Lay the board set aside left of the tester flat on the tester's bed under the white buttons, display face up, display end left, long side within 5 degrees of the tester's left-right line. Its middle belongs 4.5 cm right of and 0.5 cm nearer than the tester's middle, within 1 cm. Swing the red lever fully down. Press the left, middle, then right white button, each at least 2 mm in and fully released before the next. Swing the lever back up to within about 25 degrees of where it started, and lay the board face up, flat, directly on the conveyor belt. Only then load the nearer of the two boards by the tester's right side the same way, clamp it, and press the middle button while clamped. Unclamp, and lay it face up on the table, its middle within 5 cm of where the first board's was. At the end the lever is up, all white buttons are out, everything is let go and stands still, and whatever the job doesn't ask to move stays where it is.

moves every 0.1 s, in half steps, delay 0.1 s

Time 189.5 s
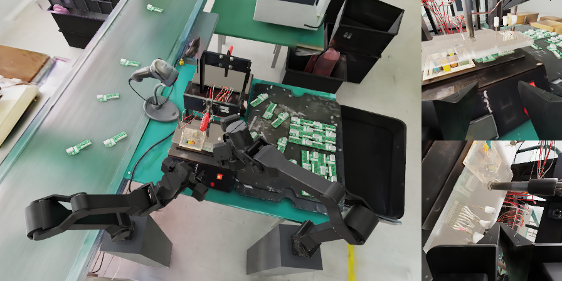C560 R518693365466563570477422559000 L497708341558536573578500438051

R500510500
R500510500
R502510500
R500510500
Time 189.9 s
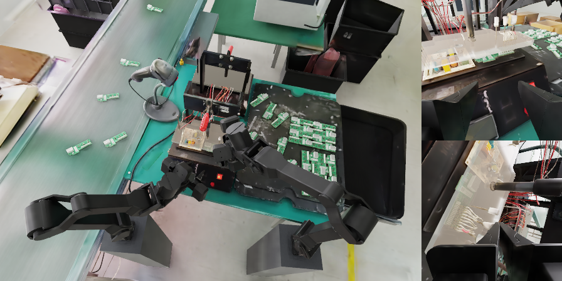C560 R518695365466563570477422559000 L497708341558536573578500438051

R500510500
R500510500
R500510500
R500510500
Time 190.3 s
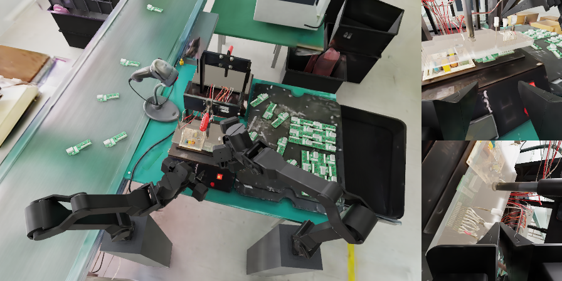C560 R518696365466562571478422558000 L497708341558536573578500438051

R500508498
R500510498
R500508498
R502508498
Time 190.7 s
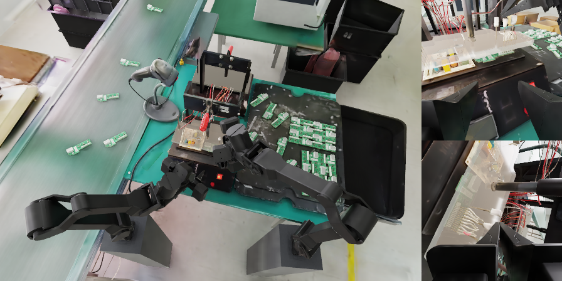C560 R518696365466561571478421557000 L497708341558536573578500438051

R502508498
R500506498
R502506498
R500508498
R502510498
R502508498
R502488498
R501470496
R491444486503490505514
R477426475509480514512
R469418469513472519520
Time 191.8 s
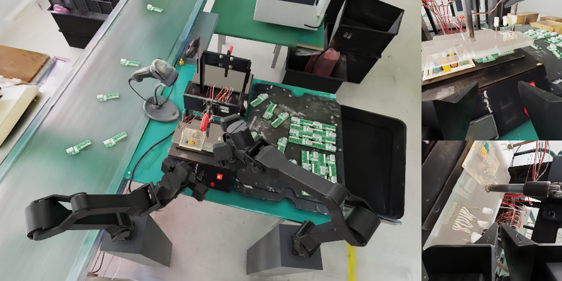C560 R517690363462561570477421556010 L497708341558536573578500438051

R469420469513472519508
R471418470514474519518
R471420470515474517511
R470418467513472517518
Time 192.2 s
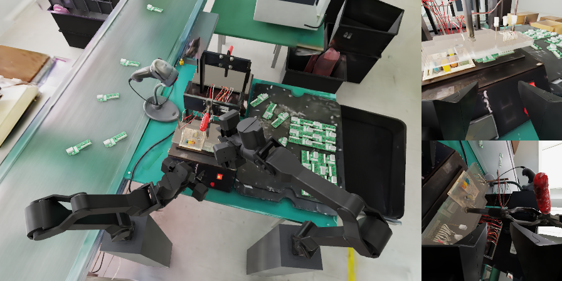C560 R509672356440547565479412543037 L497708341558536573578500438051

R470418467513472519510
R484450480508484512507
R495482495504494503500
hold
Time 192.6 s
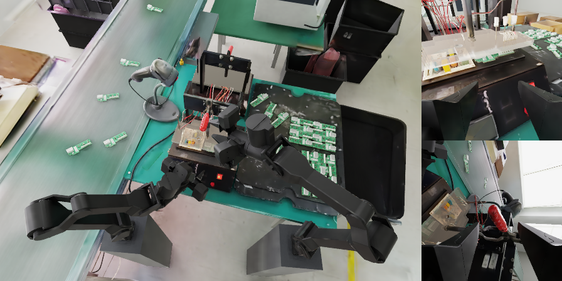C560 R505661352428538559481408535048 L497708341558536573578500438051

hold
hold
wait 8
R493504507
R485508515
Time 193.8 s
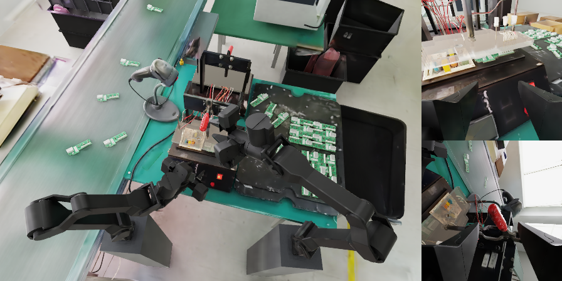C560 R505661353428538559480409535048 L497708341558536573578500438051

R480512518
R478510518
R480508516500502502500
R481510514
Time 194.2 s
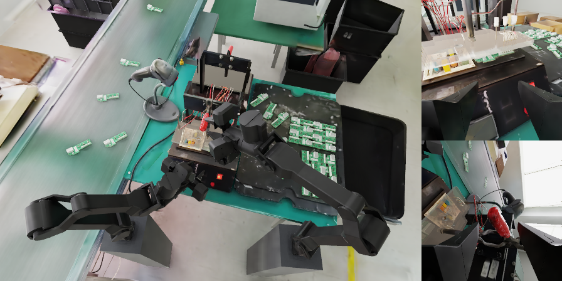C560 R501664357428538558480409535048 L497708341558536573578500438051

R480510516
R480508518
R485508513
R494490501490504508494
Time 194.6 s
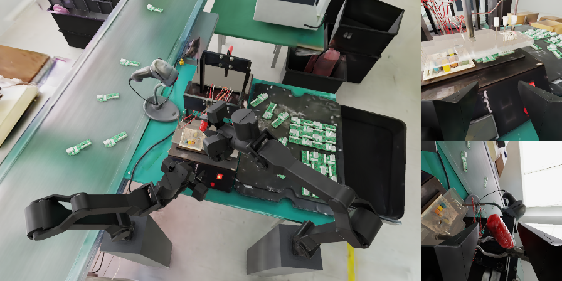C560 R497666360428538559481409536048 L497708341558536573578500438051

R496474489480510518494
R498464489473514523492
R500464492471514523494
R501460496473514523493
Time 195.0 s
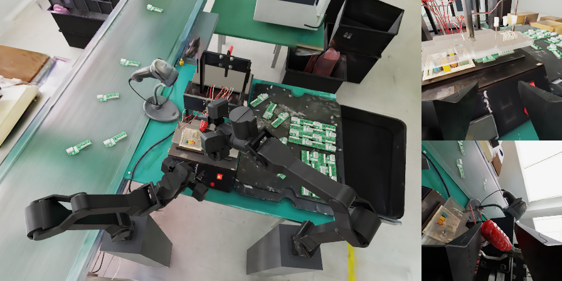C560 R496662358428539558493414550035 L497708341558536573578500438051

R504456503474516525500
R504460503473514523494
R507458507475516523500
R507462514475516523500
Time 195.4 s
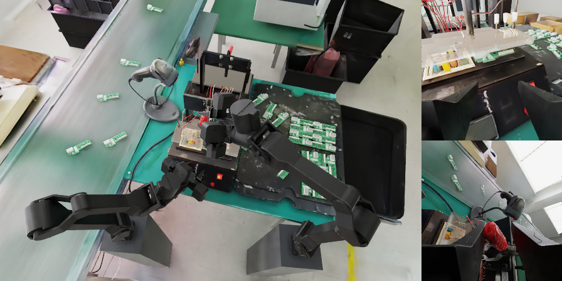C560 R496653357428539557513427567031 L497708341558536573578500438051

R507462516475516523500
R506464520473516523500
R508468522473514523500
R509470526473514523500
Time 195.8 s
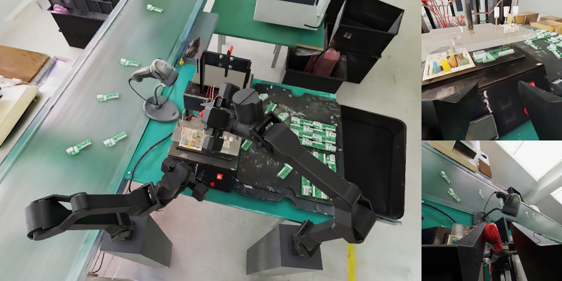C560 R496646360427538557531444577031 L497708341558536573578500438051

R511472529473516521500
R510476531473516521500
R510480533473516521500
R510486531473514521500
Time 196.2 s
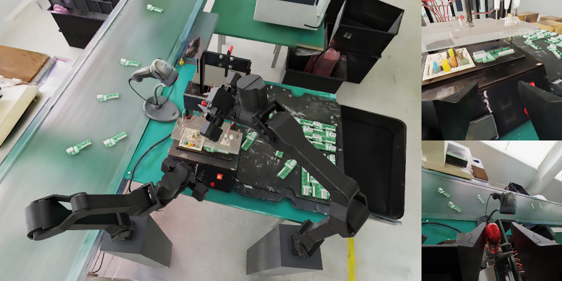C560 R498640365427538557546465581031 L497708341558536573578500438051

R510490533476514520500
R509494526483510513500
R509498526483510513500
R508500530478512516500
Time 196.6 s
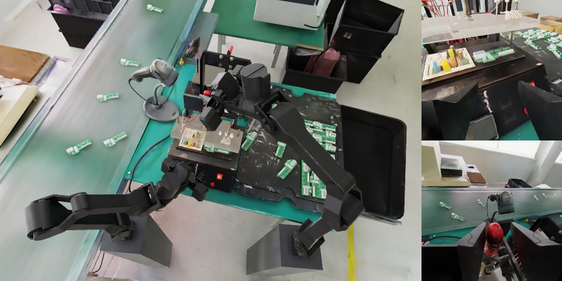C560 R499638369427537558554480582031 L497708341558536573578500438051

R509498526483512513500
R509504528481512513505
R508504530479510514505
R509504528483510513500
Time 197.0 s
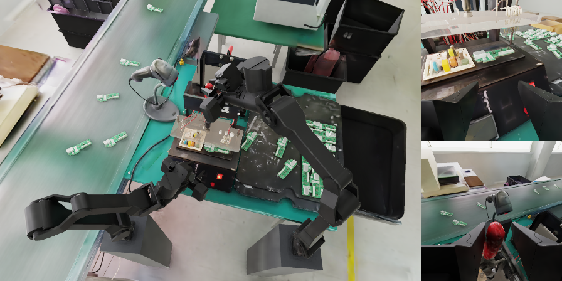C560 R500637374427537558561496579035 L497708341558536573578500438051

R507506526483510515500
R508510530478512516500
R507510526481510513500
R507512526481510513500
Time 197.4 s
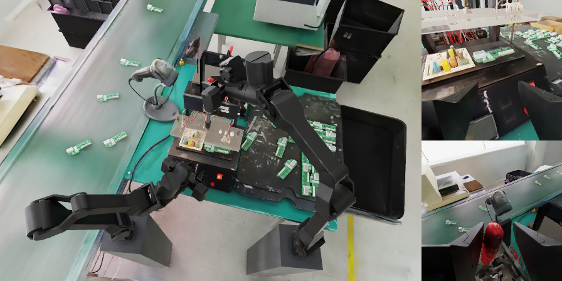C560 R501637379427536558566514574036 L497708341558536573578500438051

R507516528479512514500
R507514524481510513500
R505518524481510513500
R505522526479510514500
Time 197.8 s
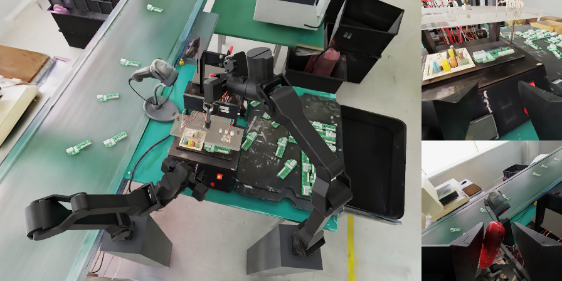C560 R502638384428536559569529567036 L497708341558536573578500438051

R506520522483510513500
R506522522483510515500
R506526522478510516500
R504524519479510512500
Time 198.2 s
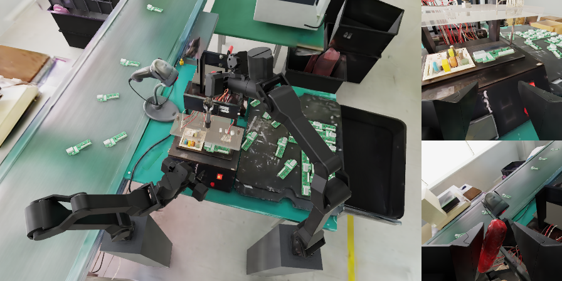C560 R503641388427535559568546556036 L497708341558536573578500438051

R504514511489506504500
R502510502
R506496489508496491514
R509486477515492485514
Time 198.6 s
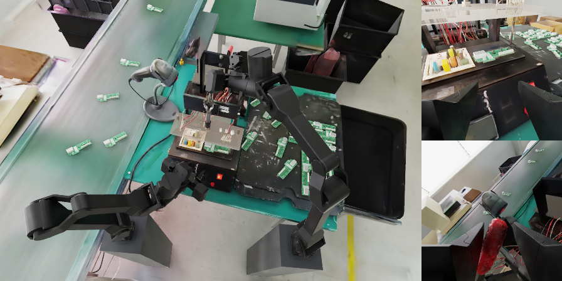C560 R504643389428537559569549553043 L497708341558536573578500438051

R530472463513494488507
R548458455505498497500
R535472470
R512490490
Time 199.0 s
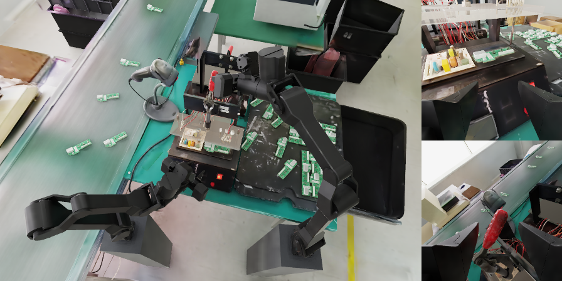C560 R511636382429537560570542558050 L497708341558536573578500438051

R498504500
hold
hold
hold
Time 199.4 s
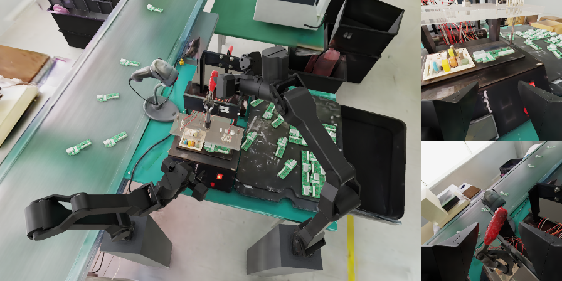C560 R511637382429538559570542558050 L497708341558536573578500438051

hold
L505498505
L520492514
L537488528
L555488542502498500500
L567490552502496500500
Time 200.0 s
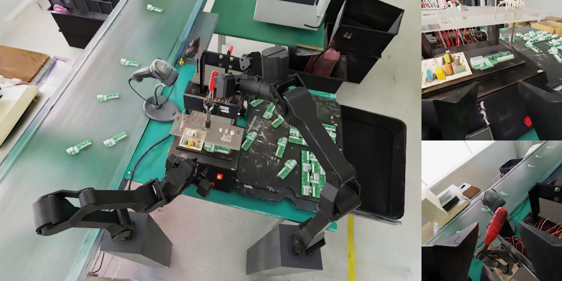C560 R511637382429538559570542558050 L504706346558536573579500438051

L572500559
L569510561502496500500
L563516553
L549518542502498500500
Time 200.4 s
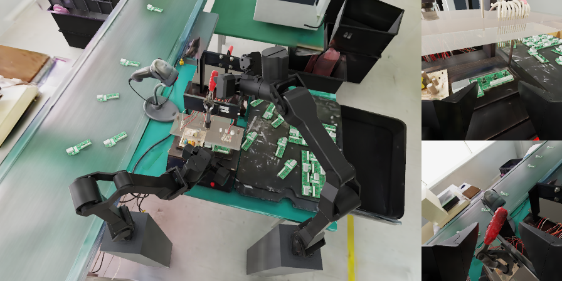C560 R511637382429538559570542558050 L518708357556535575580501440051

L529514526
L512508513
L502502502
hold
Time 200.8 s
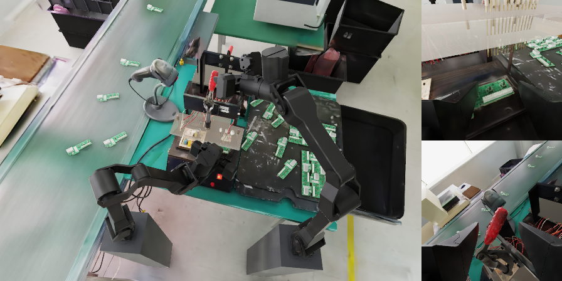C560 R511637382429538559570542558050 L521710361555535576581501441051

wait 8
L502502502
L503502505
L503504505
L502504502
L502506500
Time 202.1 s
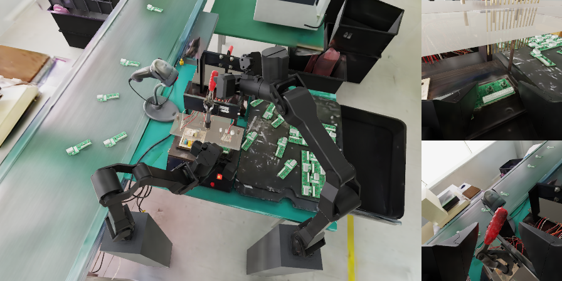C560 R511637382429538559570542558050 L522711361555535576581501441051

L500508500
L500508500
L500510500
L500510500
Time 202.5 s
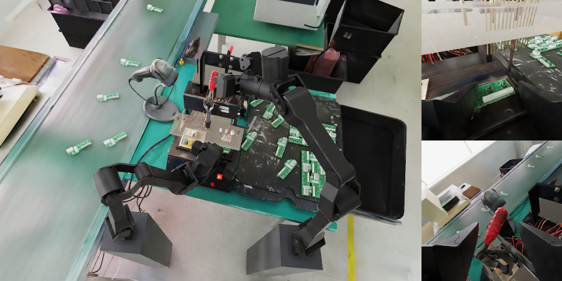C560 R511637382429538559570542558050 L522711361555534576581501441051

L500500500500500500500
hold
L498504500
hold
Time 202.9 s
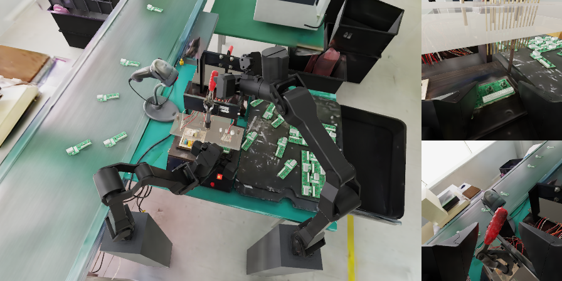C560 R511637382429538559570542558050 L522711362555534576581501441051

hold
L500502500
L498504500500500502494
L500500500500500500494
L502502498500500500488
L500502500500500500488
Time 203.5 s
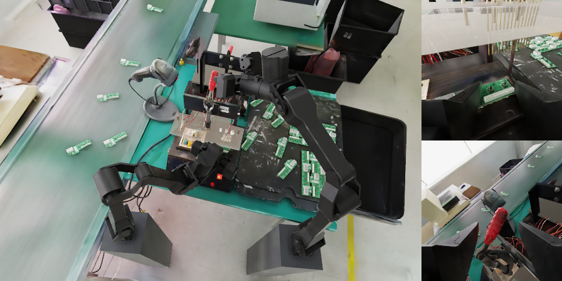C560 R511637382429538559570542558050 L522711362555533576581501441040

L500500500500500500488
L500500500500500500491
L500500498500500500492
L500500500500500500494
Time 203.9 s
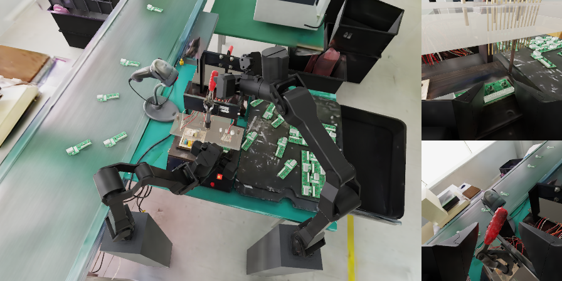C560 R511637382429538559570542558050 L522711362555533576581501441034

L500502500500500500494
L500500500500500500504
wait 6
L498498498
L499492496
L495494485
L490496478500504500500
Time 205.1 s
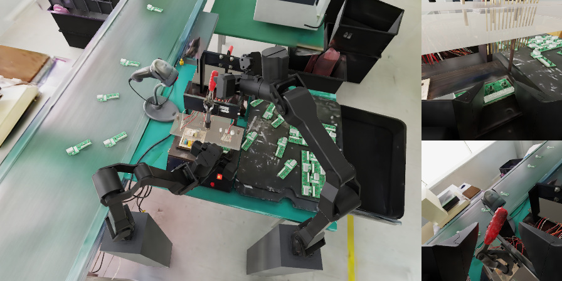C560 R511637382429538559570542558050 L521711360555534576581501441034

L489498473
L489498473500504498500
L489496473
L493494484502502498500
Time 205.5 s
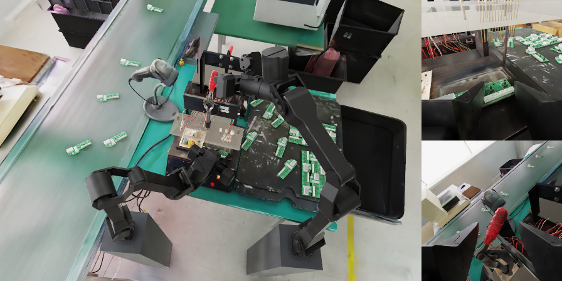C560 R511637382429538559570542558050 L519711355557534574579501439034

L495496485
L493496484500504500500
L493496482
L493496484500502498500
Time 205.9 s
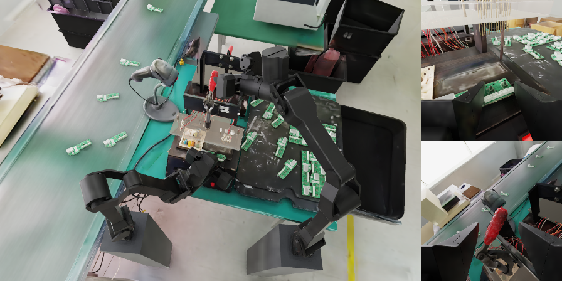C560 R511637382429538559570542558050 L517711352559535573578501437034

L495496485
L495496487502502498500
L496494489
L496494491
